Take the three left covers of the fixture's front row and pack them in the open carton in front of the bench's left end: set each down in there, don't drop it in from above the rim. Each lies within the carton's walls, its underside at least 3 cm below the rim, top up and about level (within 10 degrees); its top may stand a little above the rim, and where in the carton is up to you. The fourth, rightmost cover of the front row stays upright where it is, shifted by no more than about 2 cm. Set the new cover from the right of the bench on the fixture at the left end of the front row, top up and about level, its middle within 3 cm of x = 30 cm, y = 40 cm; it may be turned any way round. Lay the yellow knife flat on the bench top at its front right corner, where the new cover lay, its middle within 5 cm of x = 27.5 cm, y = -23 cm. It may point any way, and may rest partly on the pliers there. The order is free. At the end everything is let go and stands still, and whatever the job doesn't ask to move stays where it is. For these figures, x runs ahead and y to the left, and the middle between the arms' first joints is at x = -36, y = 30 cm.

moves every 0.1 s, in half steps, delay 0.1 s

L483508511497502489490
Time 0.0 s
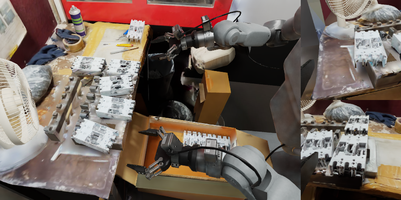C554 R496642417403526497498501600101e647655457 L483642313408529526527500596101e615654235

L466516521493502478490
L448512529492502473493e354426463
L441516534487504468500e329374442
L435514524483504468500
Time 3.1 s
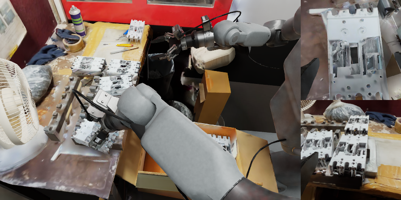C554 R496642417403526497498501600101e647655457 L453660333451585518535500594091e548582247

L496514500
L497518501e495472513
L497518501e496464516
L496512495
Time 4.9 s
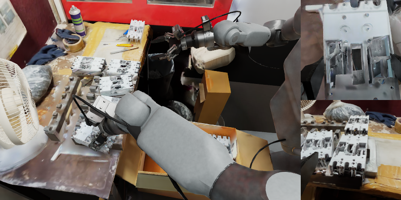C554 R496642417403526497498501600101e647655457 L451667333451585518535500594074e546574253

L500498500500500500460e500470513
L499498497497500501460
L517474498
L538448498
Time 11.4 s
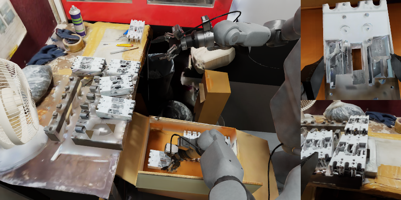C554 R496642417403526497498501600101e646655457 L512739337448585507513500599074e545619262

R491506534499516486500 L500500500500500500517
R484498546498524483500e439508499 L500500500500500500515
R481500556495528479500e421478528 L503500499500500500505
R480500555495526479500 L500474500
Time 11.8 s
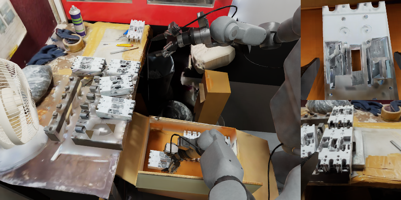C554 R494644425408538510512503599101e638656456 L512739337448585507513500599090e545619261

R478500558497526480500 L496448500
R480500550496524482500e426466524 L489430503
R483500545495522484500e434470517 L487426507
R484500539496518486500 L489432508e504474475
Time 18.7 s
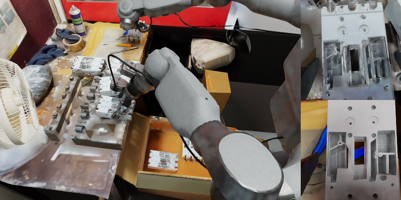C554 R480678498504580560599504488101e566599452 L465667363448585508516500599090e536587272

hold
hold
R500500500500500500460 L500498500500500500460
R500498500500500500460 L500498500500500500460
R500498500500500500460 L500498500500500500460
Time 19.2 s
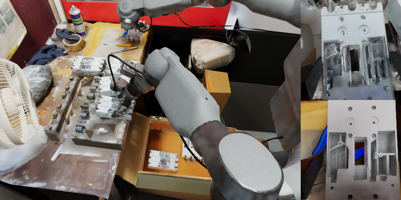C554 R480678498504580560599504488082e566599452 L465667363448585508516500599077e536587272

R499498502500500500460 L500498500500500500460
R499498502500500500460 L500498500500500500460
R499498502500500500460 L500498500500500500460
R499468493 L507480499
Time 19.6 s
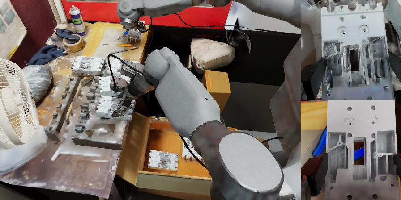C554 R480678498504580560599504488074e566598452 L465667363448585508516500599074e536587272

R497438485500498500490 L517462498
R493430467499492502490 L530460498
R494442452500486500490 L544472499
R496448444500484500490 L551482498
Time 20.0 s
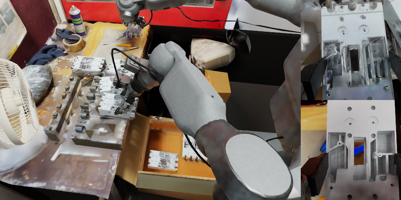C554 R480668493502580559599504490074e567593454 L469661363448585508515500599074e537584270

R497466464500490500490 L531488501
R498476465503488499490 L532494499
R502482446501484498490 L544498494500498500490
R498474428498480499490 L556500498
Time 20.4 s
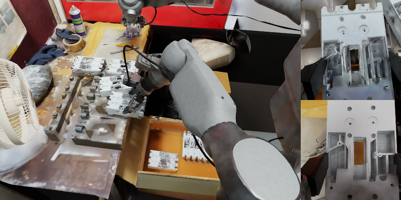C554 R479662484497581559600504499074e569586456 L477659362448585508515500599074e538583268

R499480456500488500490 L536498501
R499482459500488500490 L537498499
R501480444501484498490 L544498494
R498474428500480500490 L556500498e505480496
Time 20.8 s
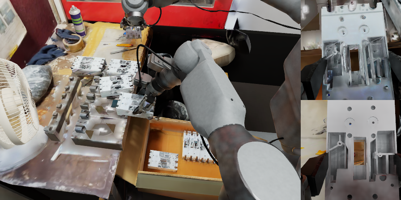C554 R478658473491581558599504510074e570581457 L486659362448585507515501599074e538583267

R498482453500486500490 L537500499500500500490e502474501
R500486454499486497490 L533504497
R499480443499482497490 L545510497
R498474428500480500490 L556514498
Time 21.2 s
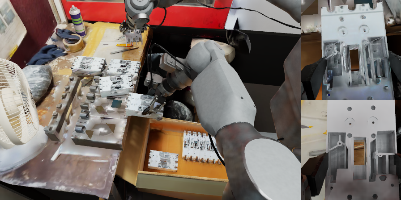C554 R478655462485582556598504521074e570577456 L494660361448585507514500599074e539580266

R500484454500486500490 L535510498
R498488453501486498490 L531520496500498500490e501484507
R495486441499482497490 L537528495e499482511
R493482424498478499490 L548534496
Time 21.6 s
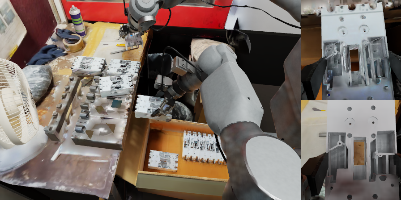C554 R477652450479582553595503532074e570574455 L502663361447585507513500599074e539579267

R495486454500486500490 L530522498
R495488454500486500490 L525530500
R492488439498480499490 L523540499e496498516
R490486422498476499490 L531554496e494498520
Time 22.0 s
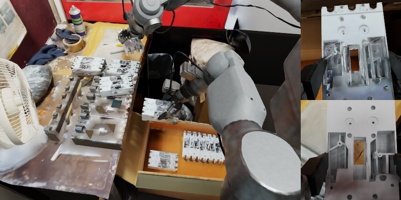C554 R476650439474583550590503543074e569573453 L508668361447585507513500599074e538579269

R494490452500486500490 L520532497
R494492452500484500490e492510494 L514534499
R490492438498478499490e489512492 L513546500
R491496423498476499490 L517560498e493512521
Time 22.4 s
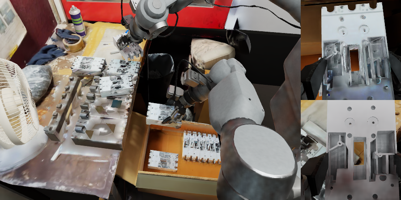C554 R474648428468583545584502555074e567573451 L511676360447584507513500599074e537580272

R492498451500486500490 L510538498e497496519
R492498451501484498490 L505536496
R489498440499478497490 L501544498
R488498425498476499490 L508558498
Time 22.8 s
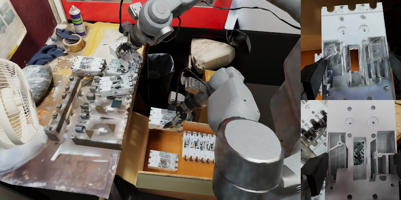C554 R472647416463584540576502565074e565573448 L513684360447585507513500599074e536582275

R493498453498486499490 L505538498
R494500452501484498490e489514487 L503538499
R487500439501480498490e484516483 L501548503
R489502424499476497490 L505560498
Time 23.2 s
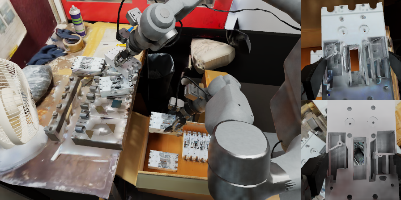C554 R470647404459584535566501575074e563574445 L514693360447585507513500599074e535587278

R491498454498486499490 L504538497
R491498457498486499490 L504538497
R488498441500480500490 L502548501
R488498425501476498490 L505560498
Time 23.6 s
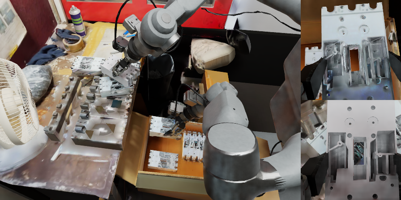C554 R468648392456585528556501583074e560575441 L514701360447585507513500599074e535592280

R491498454501484498490 L503538499
R491498457498486499490e490516485 L503538499e505540496
R488500441498480499490e486520479 L502546501e506552494
R489500424499476497490 L506560494
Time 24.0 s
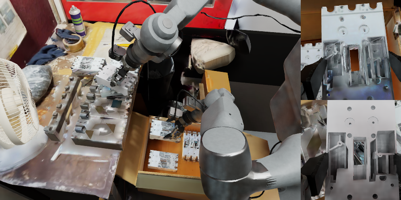C554 R466647380453586522543501590074e557576437 L514710361447584507514500599074e535599282

R491498454500486500490 L502538496
R490500456500486500490 L501536498
R487502443501480498490 L501542503
R487502427501476498490 L504552497e513554493
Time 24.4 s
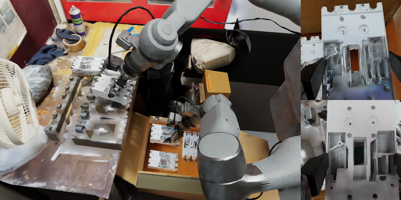C554 R464648366452586514528500596074e555578431 L515720361447585507513500599074e536607282

R490500459500488500490e489520478 L504534497e512546486
R490512463500490500490e489530478 L505532496
R490528447501486498490 L500534500
R490532438501484498490 L500538500
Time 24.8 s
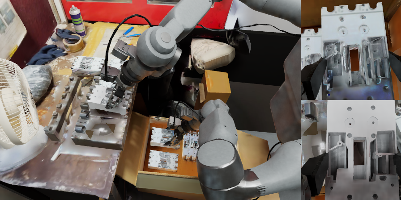C554 R463650357451587510519500598074e552581426 L515725360447585507513500599074e538614281

R489538453500490500490 L501540498e514540494
R487542473500496500490 L500536500e515542492
R493540480 L505530496
R494532486503498499490e495532484 L501524498
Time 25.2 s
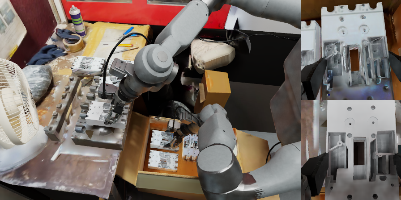C554 R461657348451587506512500599074e550585420 L515733360447585507513501599074e539620281

R494528490e495530488 L500520500
R498526490 L503518499
R498518492 L503516499e512524491
R497510496 L502510501e511524488
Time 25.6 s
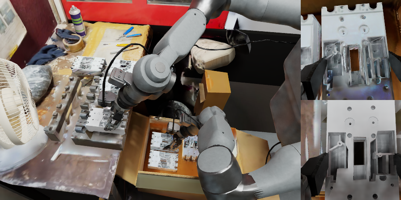C554 R460663345451587506512500599074e549590417 L515736360447585507514501599074e540623282

R496510498 L502510496
R496510498 L498510499
R498514495 L498512499
R498514495 L502512501
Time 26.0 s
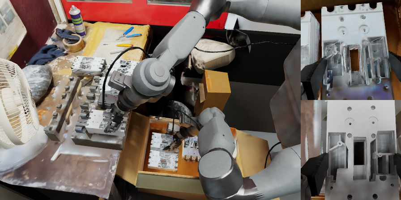C554 R460665345451587506512500599074e549591416 L515738360447585506513501599074e542626280

R497514496 L504510502e510518494
R497508501 L504508502e509516491
L502506496
hold
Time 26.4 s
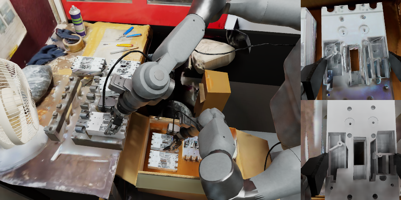C554 R460667344451587506512500599074e549592415 L515739361448585507514500599074e543628280

hold
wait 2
R500500500500500500514 L500500500500498500514
R500500500500500500514 L500498500500498500514
R500500500500500500512 L500498500501500498512
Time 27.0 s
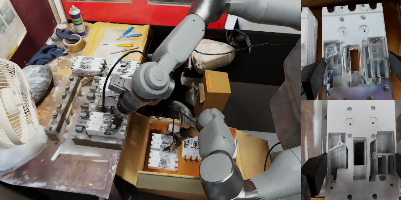C554 R459667344451587506512499599079e549592415 L515739360447585506513501599079e543628280

hold
R503466499 L498476499
R505436498 L496454503e499488481
R502414526 L492428507e496480478
